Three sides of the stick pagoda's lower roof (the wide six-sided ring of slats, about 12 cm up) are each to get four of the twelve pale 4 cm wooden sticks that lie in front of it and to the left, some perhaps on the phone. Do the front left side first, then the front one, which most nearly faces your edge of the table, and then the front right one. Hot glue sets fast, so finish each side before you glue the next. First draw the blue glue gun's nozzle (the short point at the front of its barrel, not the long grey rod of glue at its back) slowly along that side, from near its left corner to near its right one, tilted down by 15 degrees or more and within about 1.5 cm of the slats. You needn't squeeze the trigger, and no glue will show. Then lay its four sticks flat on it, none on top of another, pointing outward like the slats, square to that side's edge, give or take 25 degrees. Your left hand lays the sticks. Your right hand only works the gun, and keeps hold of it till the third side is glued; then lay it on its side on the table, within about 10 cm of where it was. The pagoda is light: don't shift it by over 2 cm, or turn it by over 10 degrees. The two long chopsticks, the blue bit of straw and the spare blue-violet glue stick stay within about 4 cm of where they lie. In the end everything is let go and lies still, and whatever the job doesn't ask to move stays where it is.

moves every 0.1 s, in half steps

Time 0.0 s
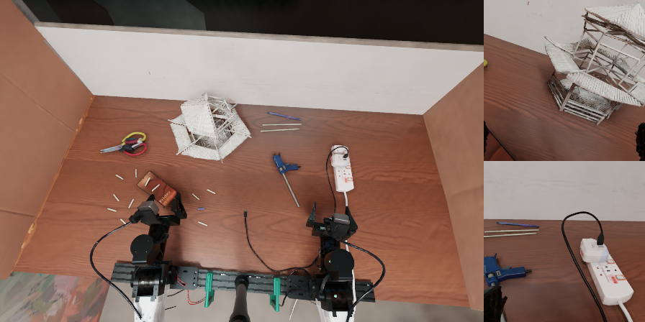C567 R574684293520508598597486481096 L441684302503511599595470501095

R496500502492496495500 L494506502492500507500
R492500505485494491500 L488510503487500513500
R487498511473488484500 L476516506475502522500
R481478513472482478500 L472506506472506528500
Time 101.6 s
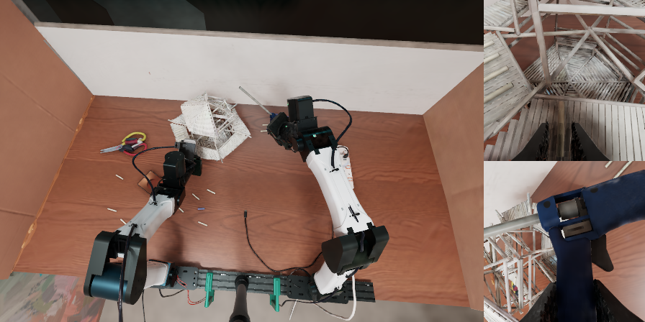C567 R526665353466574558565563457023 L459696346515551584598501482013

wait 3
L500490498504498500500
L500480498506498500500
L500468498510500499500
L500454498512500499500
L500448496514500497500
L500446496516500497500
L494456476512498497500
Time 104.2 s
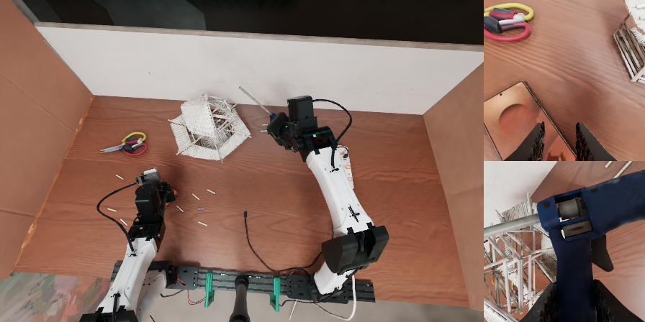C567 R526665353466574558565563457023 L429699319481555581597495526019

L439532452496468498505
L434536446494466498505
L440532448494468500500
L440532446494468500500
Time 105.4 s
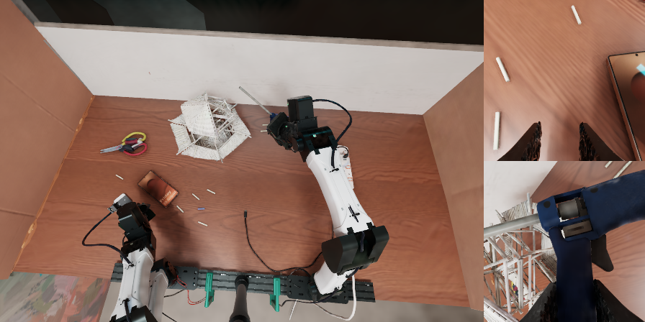C567 R526665353466574558565563457023 L403712297448564557573498569023

L458526441496468500500
L464528446496472500500
L469528452496474500500
L473526458496476500500
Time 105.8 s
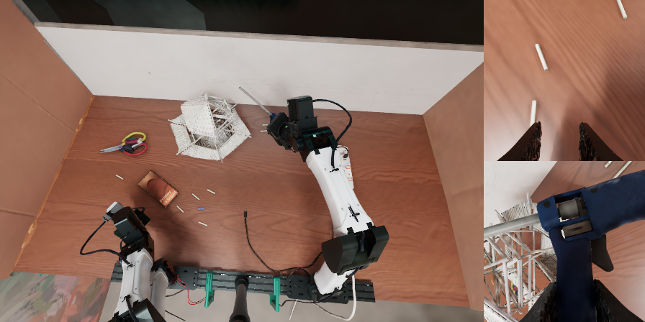C567 R526665353466574558565563457023 L396716289440565546561500579023

L479522463496480500500
L484522469498484500500
L486522477498488502500
L489526479498490500500
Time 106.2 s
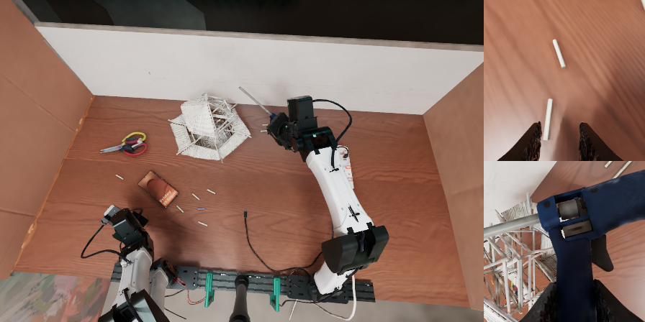C567 R526665353466574558565563457023 L394718287437566542556500583023

L491526479496492500500
L492524476498492500500
L493524478498492500500
L495520482498494500500
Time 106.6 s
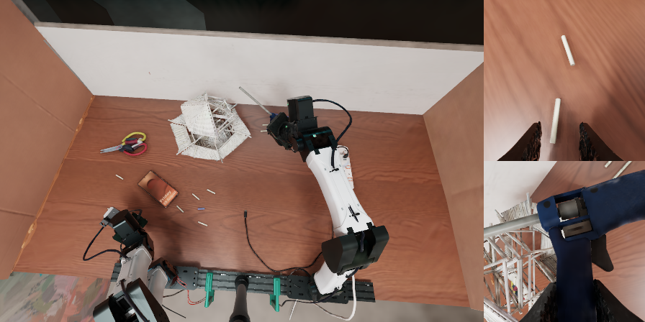C567 R526665353466574558565563457023 L392721286436566540554500584023

L499514484
L501510484
L501508486
L499508486
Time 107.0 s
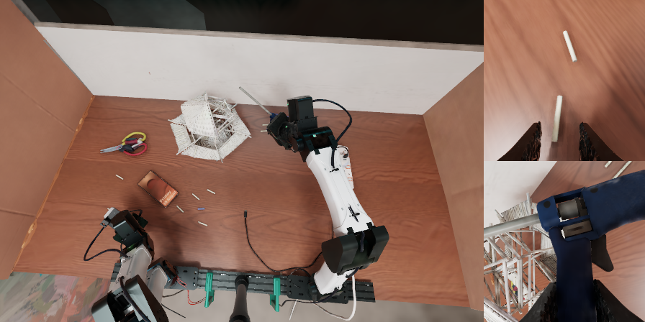C567 R526665353466574558565563457023 L392722285436566540554501584023

L499506488
L499504490
L500502494
L498498496
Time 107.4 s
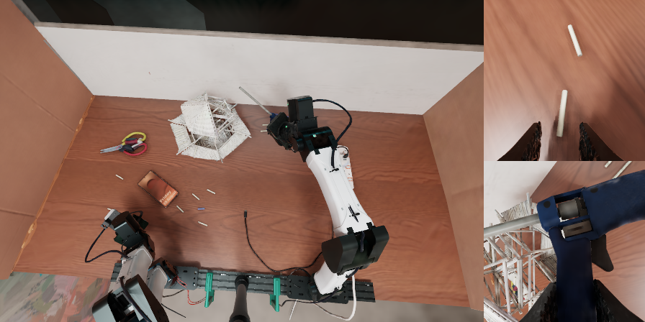C567 R526665353466574558565563457023 L393723284436567539553501585023

L498496498
hold
hold
hold
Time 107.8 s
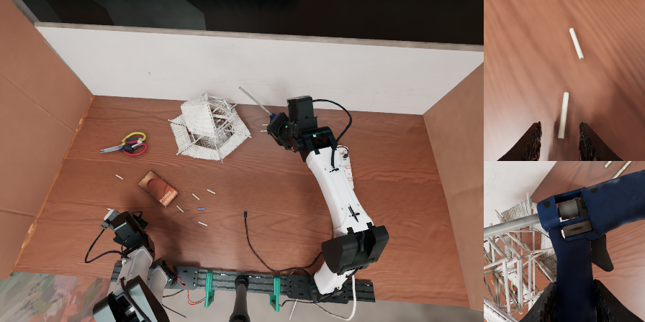C567 R526665353466574558565563457023 L392722284435566539552501585023

hold
L494510502
L490518507498498500500
L489530509
L490534507
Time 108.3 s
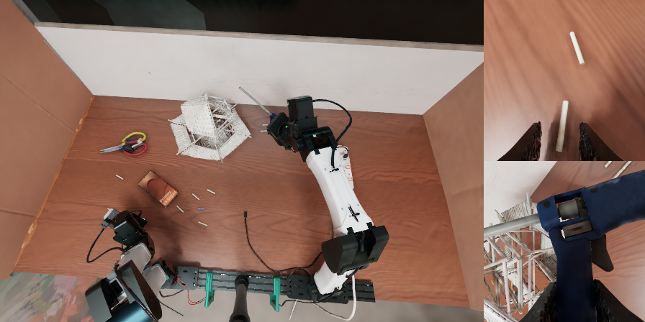C567 R526665353466574558565563457023 L390724285434565539551501586023

L494530502
L500526498
L504516498
L504510498
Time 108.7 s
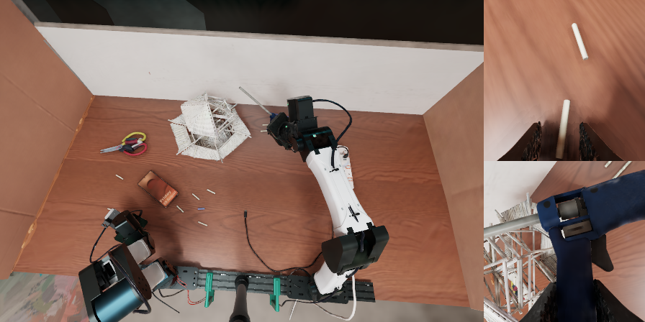C567 R526665353466574558565563457023 L390727285434566538551501586023

L502506500
L502504500
L502506500
L502504502
L502504502500500498495
L500500502500500500495
